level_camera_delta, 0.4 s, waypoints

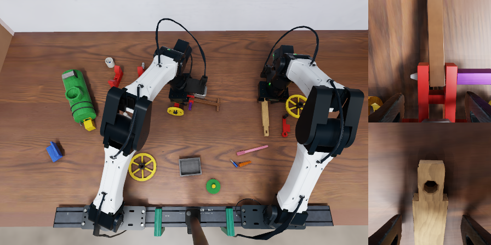R 320 778 370, 0 100 0, 100 0 -7, 47. L 2 755 373, 25 97 -4, -15 0 -99, 53. Camera 794, 0 94 34, 100 0 0

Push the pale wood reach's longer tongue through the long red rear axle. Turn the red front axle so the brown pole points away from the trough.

R500501499500500500501 L503502497500501500499
